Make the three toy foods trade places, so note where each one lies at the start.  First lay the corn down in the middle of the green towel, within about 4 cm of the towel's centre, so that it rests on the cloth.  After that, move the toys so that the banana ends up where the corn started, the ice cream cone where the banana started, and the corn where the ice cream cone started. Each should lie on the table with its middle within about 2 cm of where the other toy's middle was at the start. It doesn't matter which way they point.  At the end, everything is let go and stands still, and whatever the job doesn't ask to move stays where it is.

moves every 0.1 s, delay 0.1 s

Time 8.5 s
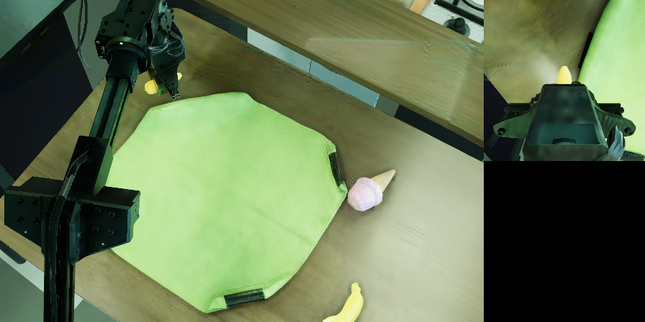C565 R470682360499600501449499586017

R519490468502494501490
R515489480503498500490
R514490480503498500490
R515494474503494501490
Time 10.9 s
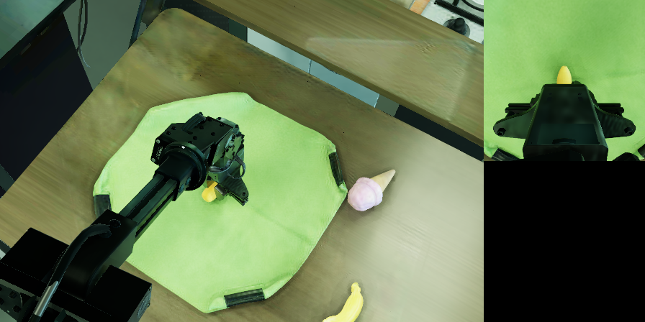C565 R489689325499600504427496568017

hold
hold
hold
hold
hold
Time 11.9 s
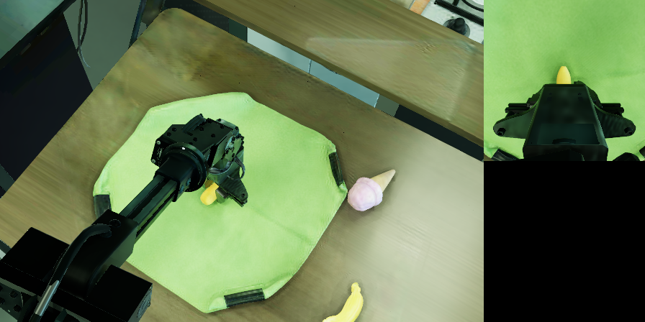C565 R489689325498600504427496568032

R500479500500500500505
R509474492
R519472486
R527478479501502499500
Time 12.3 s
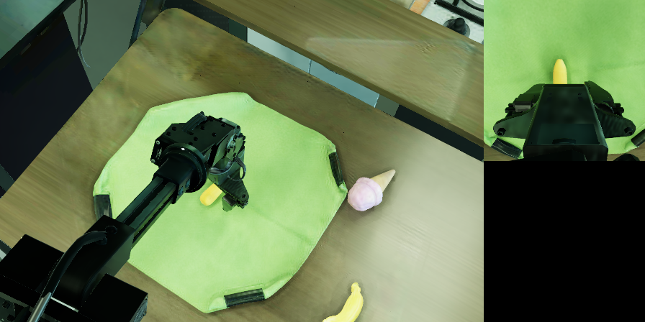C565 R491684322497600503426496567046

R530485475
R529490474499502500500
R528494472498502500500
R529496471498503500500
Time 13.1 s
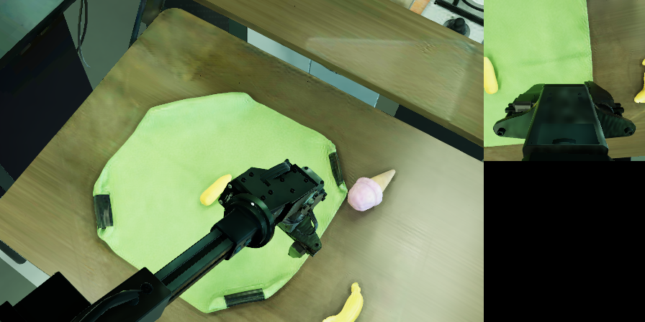C565 R511680303497600503426496567046

R527498470497502500500
R528498471497502500500
R527499473498502499500
R519498482
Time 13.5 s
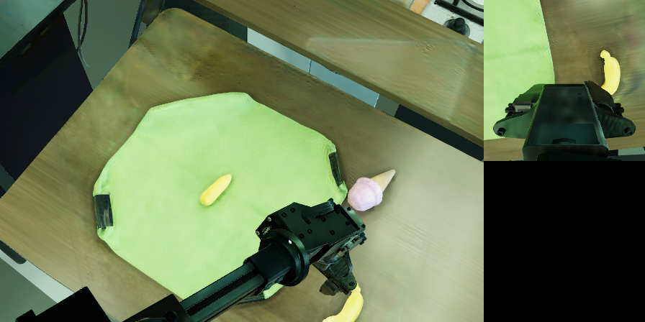C565 R518680294496600501427497568046

R518497486
R518498488498500498500
R518498488
R515497490
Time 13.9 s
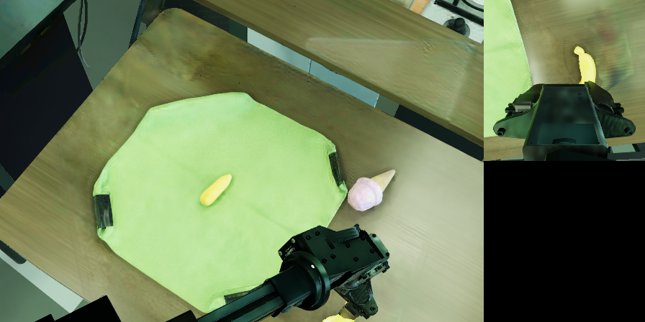C565 R523681288497600500427498569046

R513497492
R512497493
R510499495
R509500496
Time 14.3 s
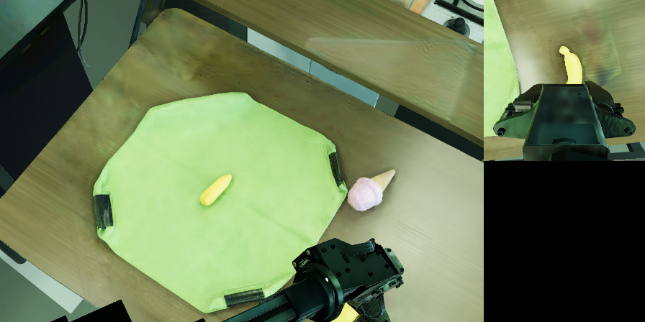C565 R526681285496600500428498569046

R509501497
R510502497
R508500499
R508497500
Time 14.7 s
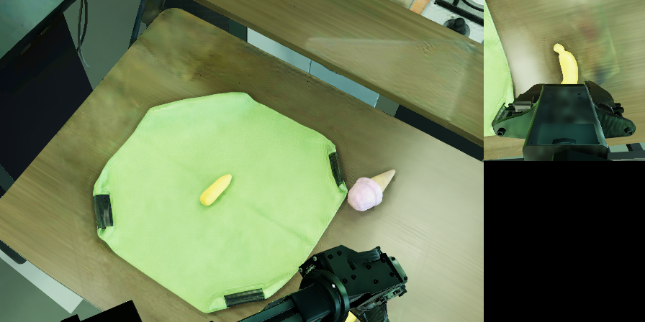C565 R526683283495600499428497569046

R507496501499499497500
R507496501499499497500
R507495502500499497500
R508495502
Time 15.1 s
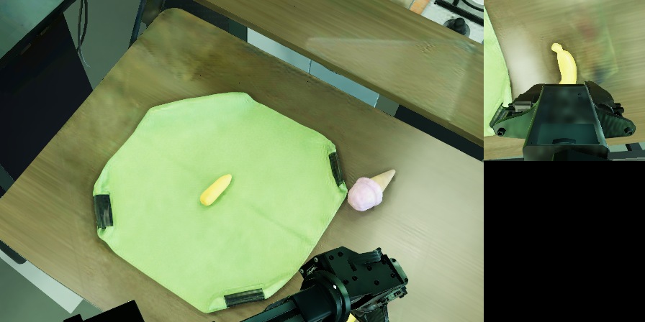C565 R527683283496600498428498569046

R505497502
R502498501
hold
hold
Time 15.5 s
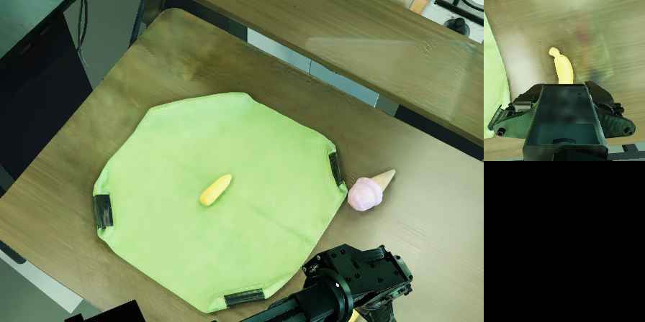C565 R528682284497600498427499569046

R500503501
R499506501
R499507501
R498508501
R496509500
R495510500
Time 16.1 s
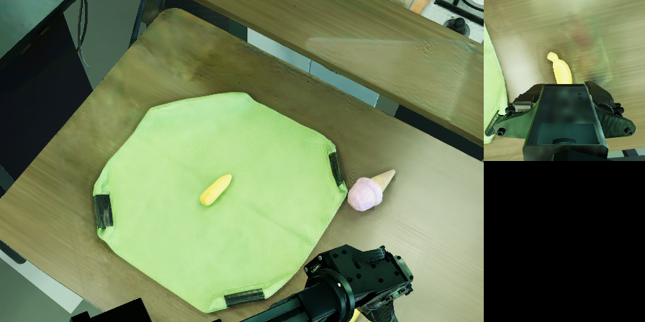C565 R529684284499600499427500569046

R495510500
R493511499
R493512499
R491513498498500502500
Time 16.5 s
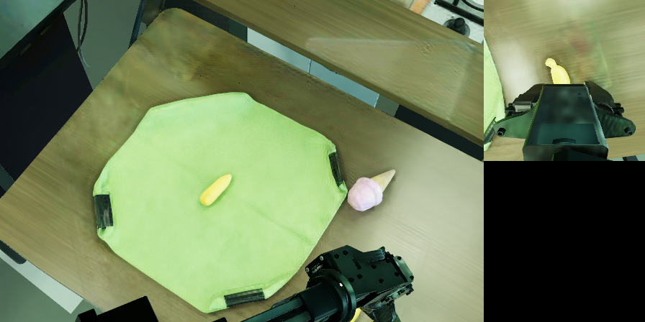C565 R530686285501600500427501569046

R491513498498501502500
R491512499499500503500
R491510499499500503500
R491507499
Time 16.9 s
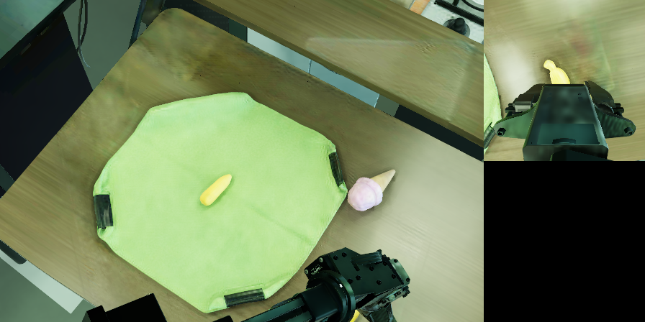C565 R530689284501600499428501569046

R491506499
R491506498
R492505499
R492504499
R494503500
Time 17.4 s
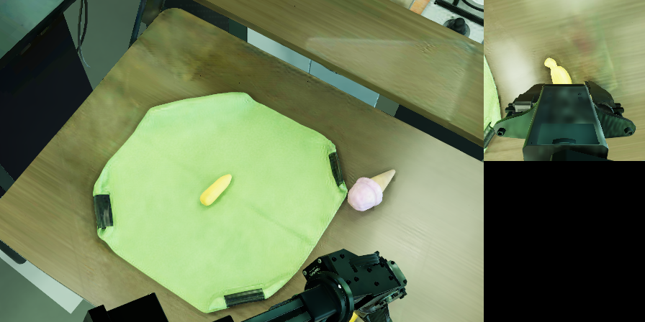C565 R529689284500600499428501569046

R496502500
R498501500
hold
hold
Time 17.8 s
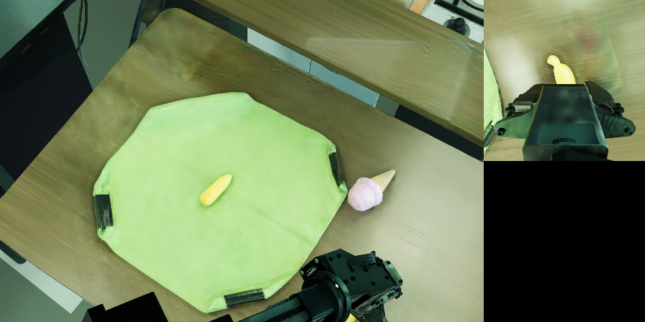C565 R528690284499600498427500569046

hold
R500500499500500500460
R500500499500500500460
R500500500500500500469
R500499500500500500480
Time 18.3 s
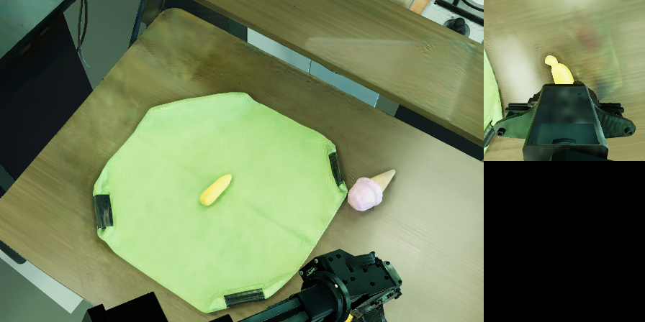C565 R528690284499600498427500569020

R500500500500500500481
R500500500500500500481
R500490500
R500480500
R492472511
R485466524
R480474532
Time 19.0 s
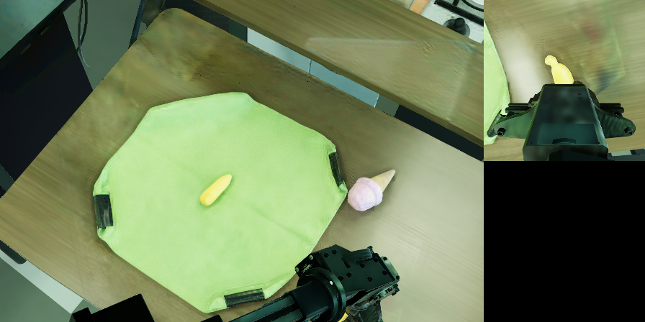C565 R524686285495600496429499570020

R479482536502498498490
R479486536502498498490
R486488526501497498490
R486490527502497498490
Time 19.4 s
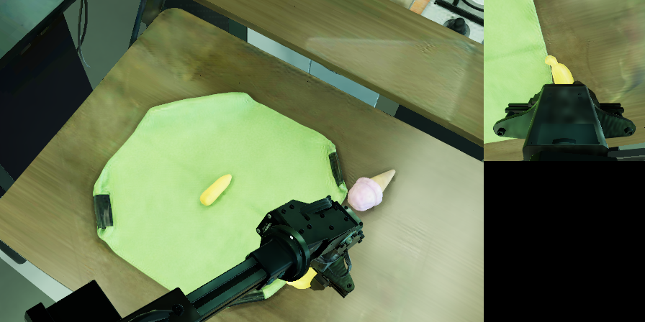C565 R515681297496600496428500569020

R483491531
R479491535
R485493527501497499490
R483494527
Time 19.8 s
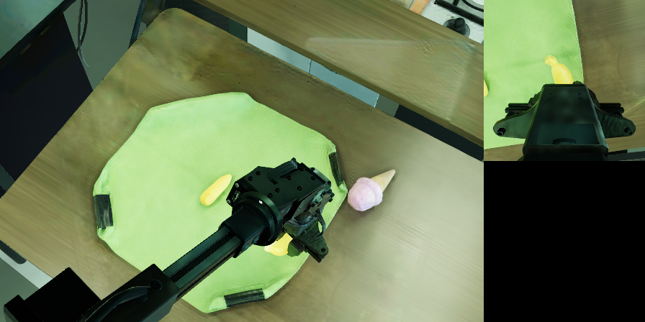C565 R510680305498600497428501570020

R481494531
R477496535501499500490
R483497526
R483497526
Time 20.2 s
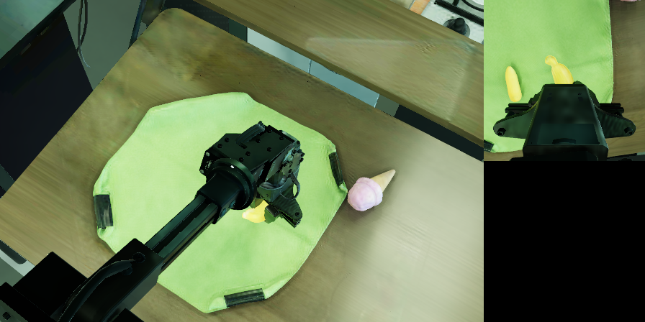C565 R503679315499600497429501570020

R480496531
R476496535
R481498526
R480498526502498500490
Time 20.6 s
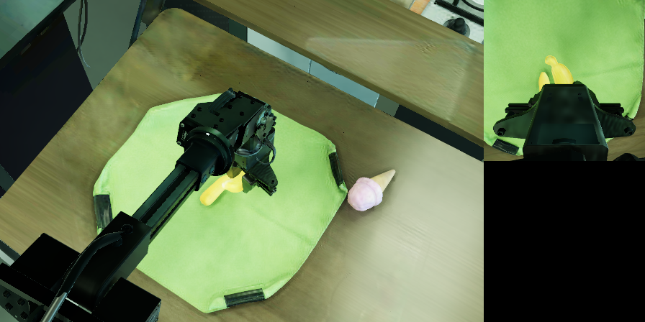C565 R497679325499600497429501570020

R478497530
R475496534
R480498525
R480499525
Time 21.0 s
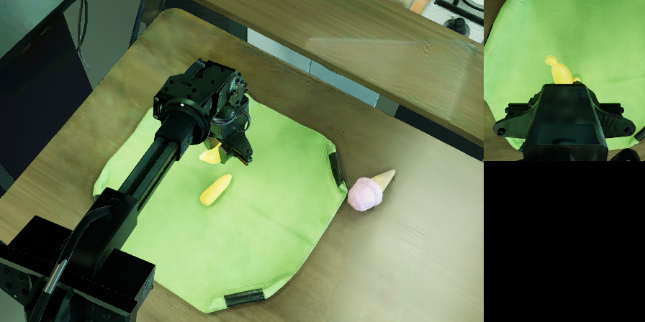C565 R490679334500600499429501570020

R478497529
R474498533
R479499524
R479500524
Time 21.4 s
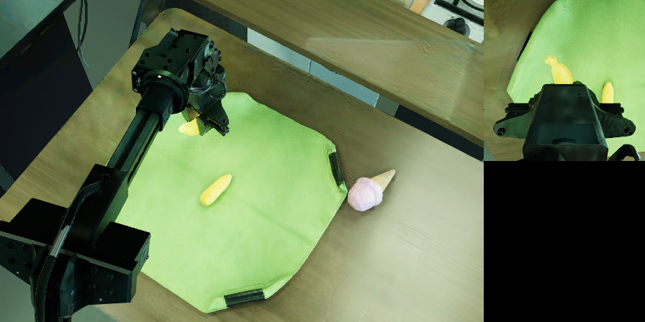C565 R483678344500600499429501570020

R478499529
R475500533502500501490
R479501523
R479503522
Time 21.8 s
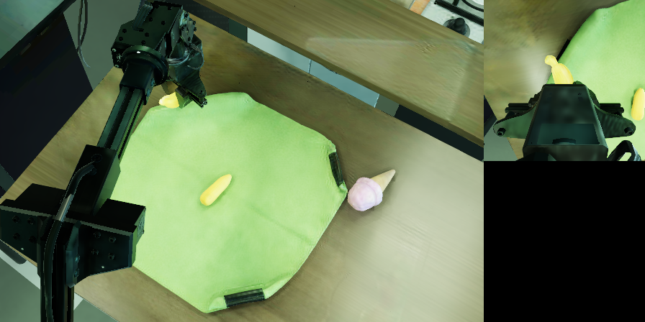C565 R476679354500600500429500570020

R478504526
R477506527
R482507518
R488512510
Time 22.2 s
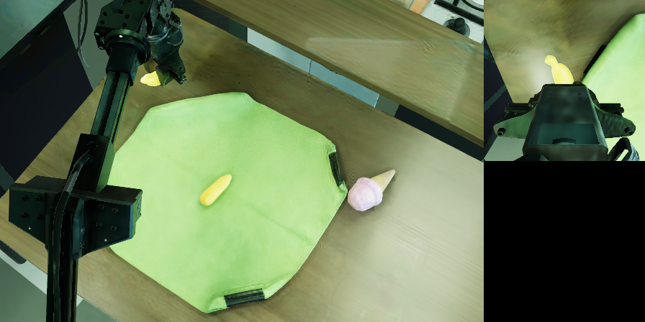C565 R469680363500600500429499570020

R494513507
R496512506
R496509506
R496506507
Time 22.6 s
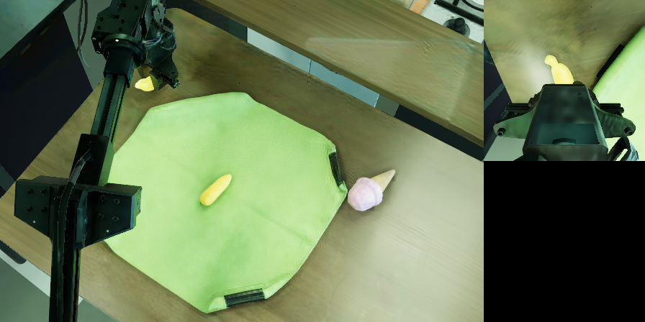C565 R467687365499600497429501570020

R497504506
R499503505
R499503504
R499506503
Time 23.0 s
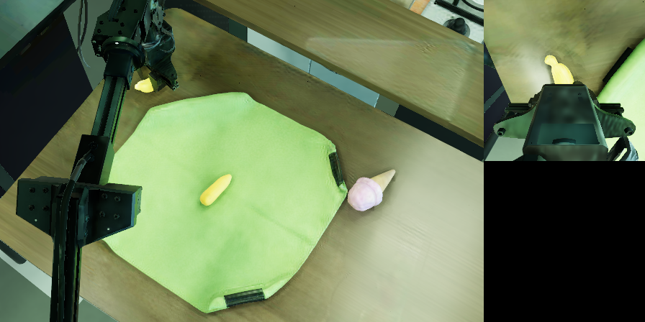C565 R466689366499600499429500570020

R499506502
R499504502
R499502501
hold
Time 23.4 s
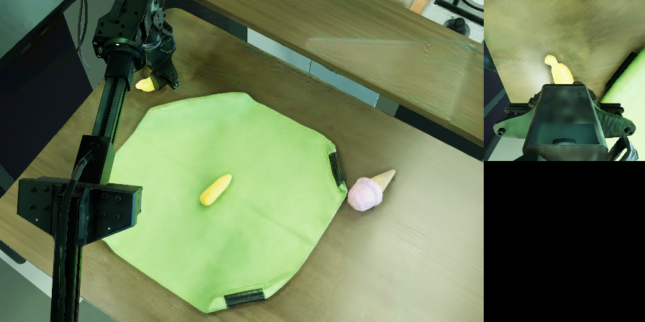C565 R466690367500600500429499570020

hold
hold
hold
hold
hold
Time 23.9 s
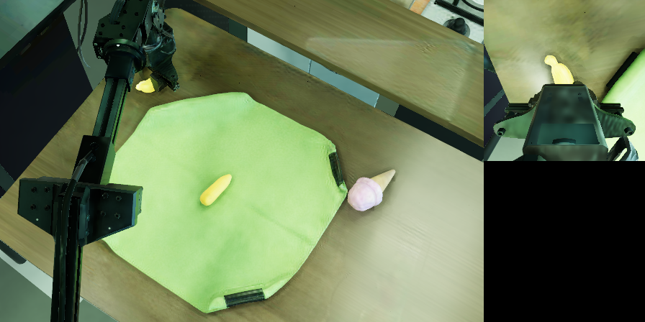C565 R466690367499600500429499570020

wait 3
R500499500500500499522
R500499499500500500522
R500489499500500500518
R501478501
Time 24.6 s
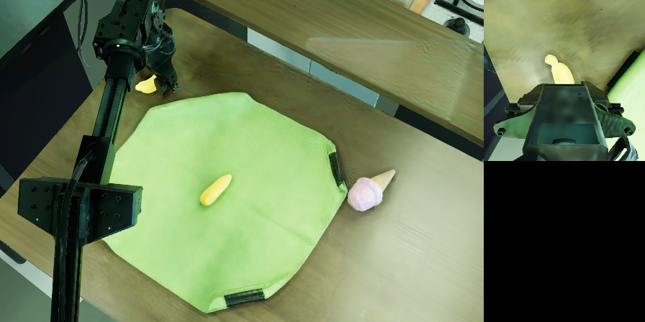C565 R466690367499600500429499570040

R505469497501501500500
R510458496503503499500
R521464490502505499500
R530474485501506500500
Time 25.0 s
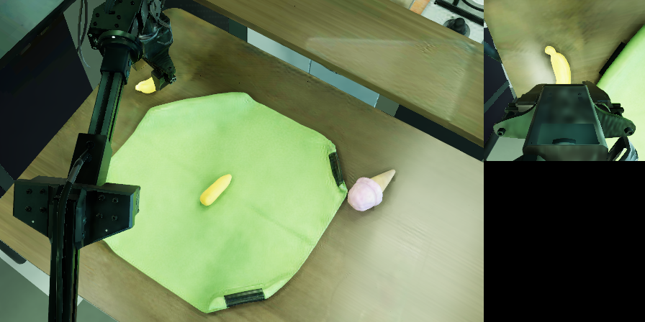C565 R466679365499600501429499571041

R538482480499508500500
R532490484499506500500
R530493484500506500500
R533495481500507500500
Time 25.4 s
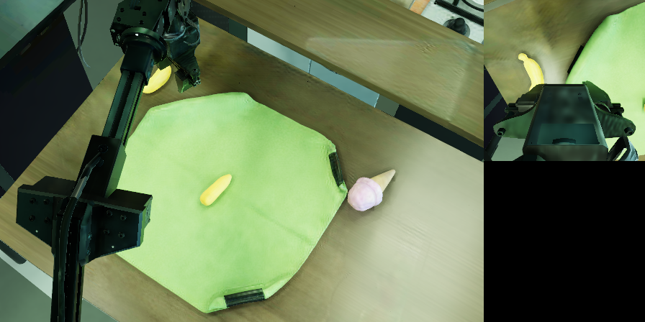C565 R477676359498600498436500577041

R537494478500507499500
R531494484501506499500
R531495483501506499500
R534497480501507500500
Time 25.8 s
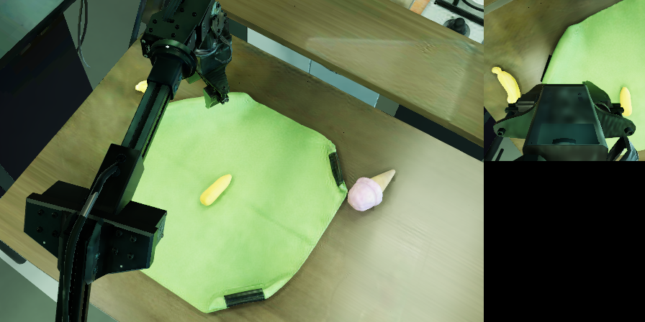C565 R486675353498600499443500582041

R538498477500508500500
R532497482500507500500
R531498482500507500500
R533499479500507500500
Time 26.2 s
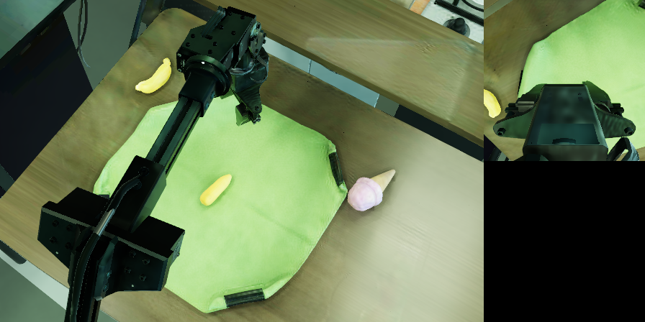C565 R496674346498600498450501587041

R537498476500508499500
R530498481500507499500
R530499481500507499500
R533499479500507500500
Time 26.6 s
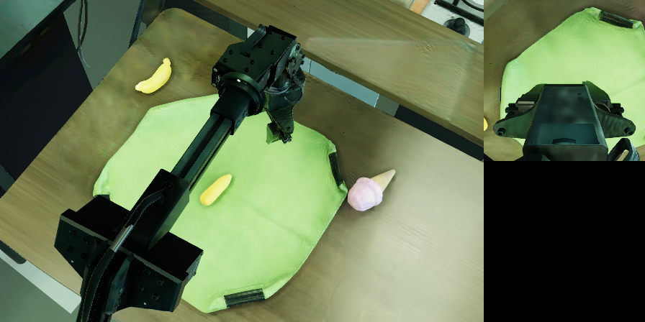C565 R505674341497600498458500591041

R537499475499508499500
R530500479499507499500
R530499479499506499500
R532500477499506500500
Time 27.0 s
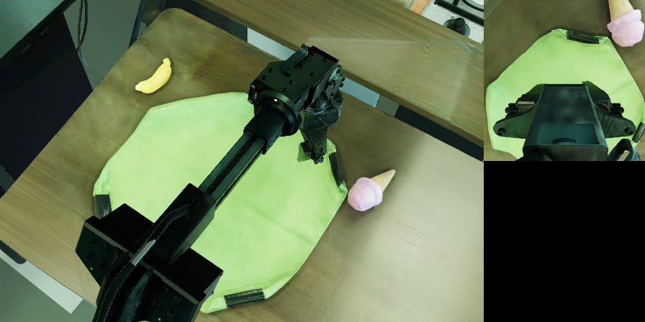C565 R515674334497600499466500594041

R536500475499507500500
R530500479500506500500
R527498483500506499500
R525500485499505499500
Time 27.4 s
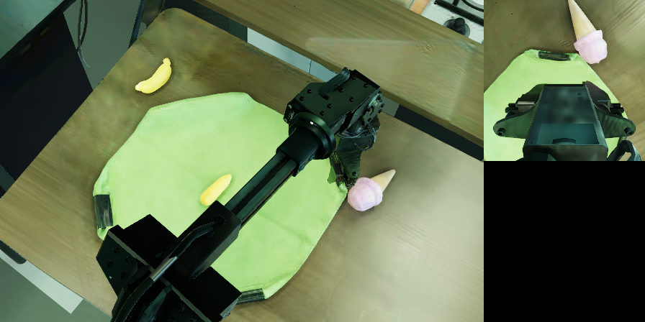C565 R525674327497600499473500596041

R522501486499504499500
R519501487500503499500
R517499488500503499500
R515499490
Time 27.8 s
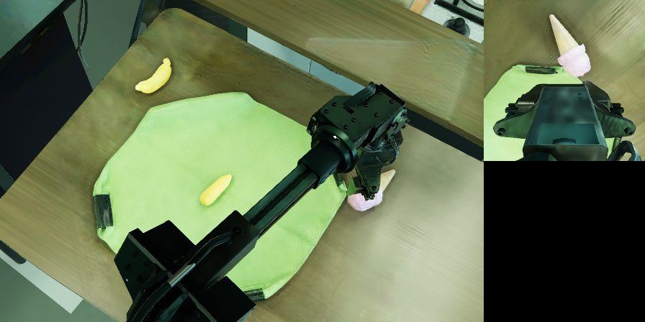C565 R531675324497600499479500598041

R511499493
R509501494499501499500
R508502495
R509503494499502499500
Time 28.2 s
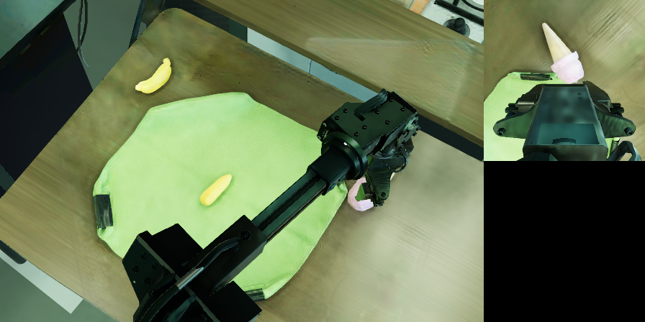C565 R532676323496600499480500598041

R510504493
R509502494
R508500495
R507499496
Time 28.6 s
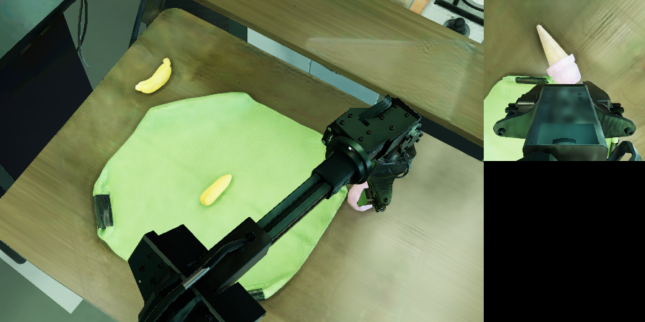C565 R533678322495600498481501598041

R506499496
R506498496
R506498496
R505498497
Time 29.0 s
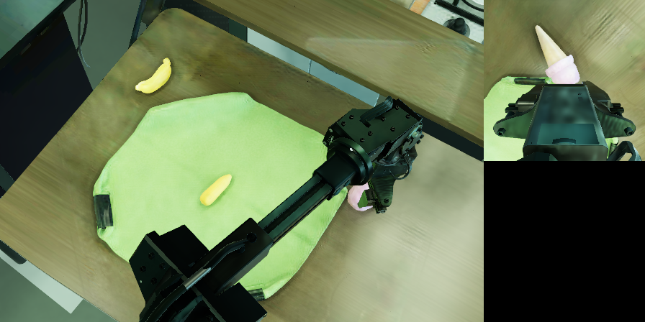C565 R534678321495600498482501598041

R503498499
R502499500
hold
hold
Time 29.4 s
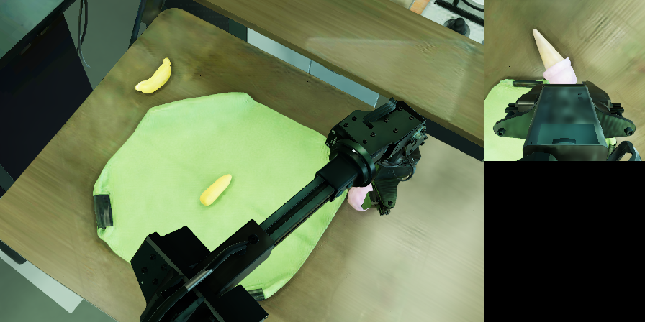C565 R534677321496600498482501598041

R500503500500500500515
R500506500501500500515
R500508501501500500508
R498507499
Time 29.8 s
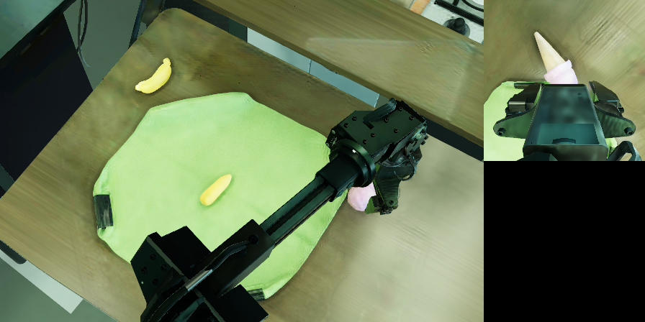C565 R535678321498600499482500598055

R497508499
R497510499
R496513498
R495513498498500502500
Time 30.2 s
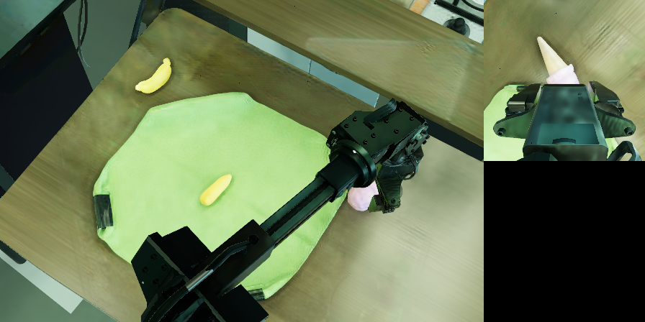C565 R536678322500600501482499598055

R494513497498500503500
R495513497
R494515498
R494513497
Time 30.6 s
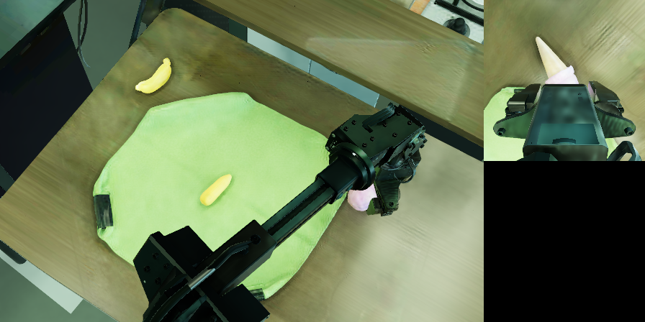C565 R536681322500600501482499598055

R494513498498500503500
R494513499
R494515498
R494512498
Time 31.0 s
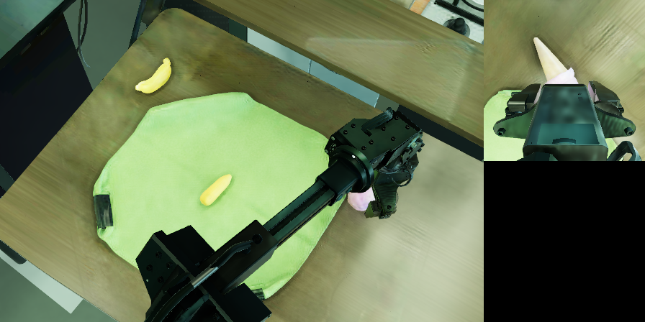C565 R536683322499600500482500598055

R494512498
R494514498
R493515498
R493513497
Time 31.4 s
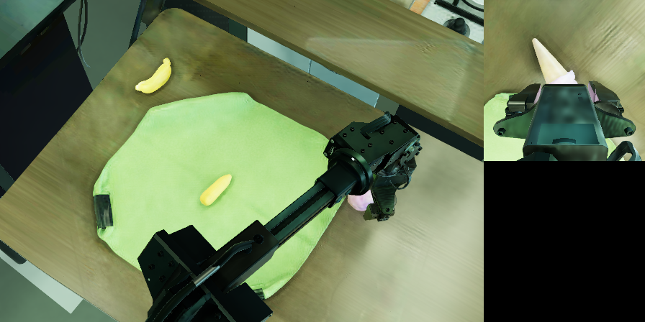C565 R536686322499600500482500598055

R493509498
R494507498
R494507498
R494507499
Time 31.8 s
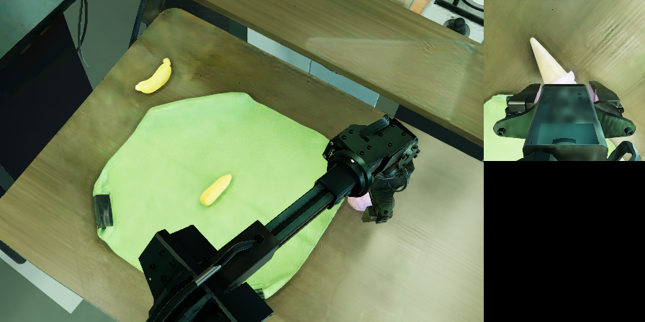C565 R535687321499600500482500598055

R496504499
R497503500
R498502500
hold
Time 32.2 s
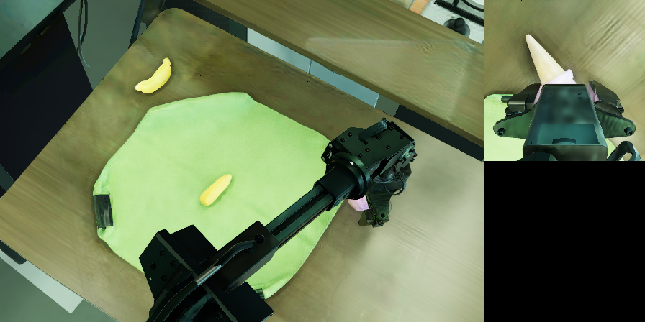C565 R535688321498600499482501598055

hold
hold
hold
R500500500500500500460
R500500500500500500460
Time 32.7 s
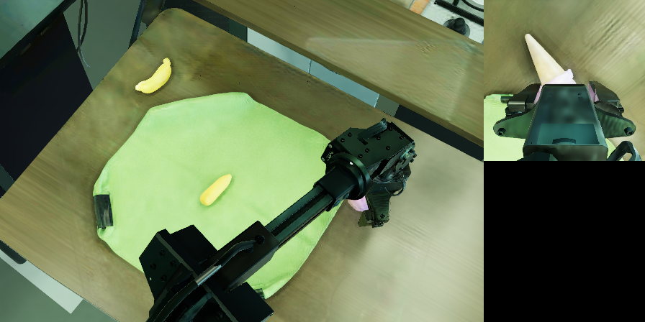C565 R535688321498600499482501598044

R501499500500501499460
R500500500500500500460
R500500500500500500460
R501500499500500500460
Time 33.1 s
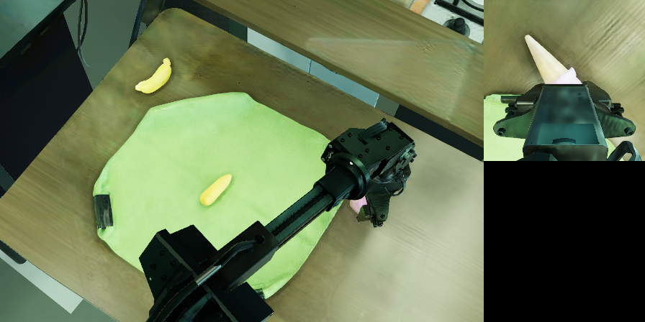C565 R535688321498600499482501598042

R500489500
R500479500
R499470498
R500465496
R498469485
R495478473502500498490
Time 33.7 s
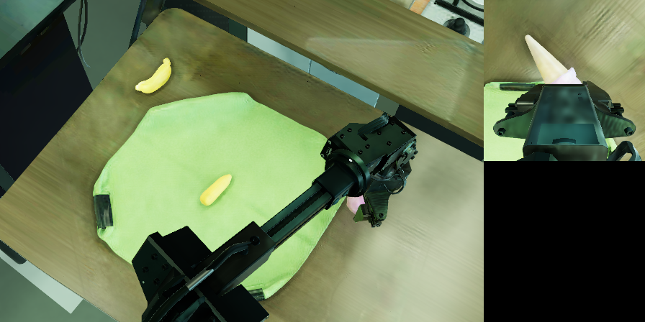C565 R533682319495600496482503598042

R494484468
R496487466
R496489464
R495490462
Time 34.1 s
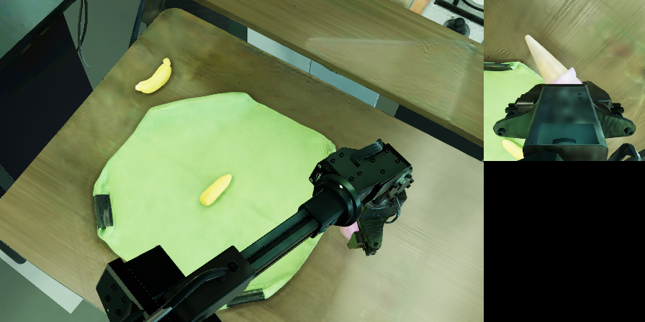C565 R529679307495600497481502598042

R497491472
R497494472
R495499467
R494500464
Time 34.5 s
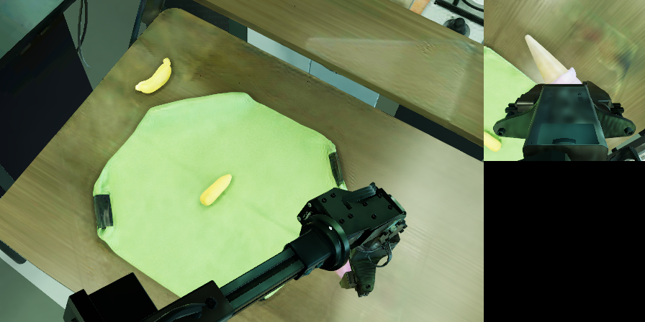C565 R526678296495600497481502598042

R498497472
R499502480
R500508484
R499510486
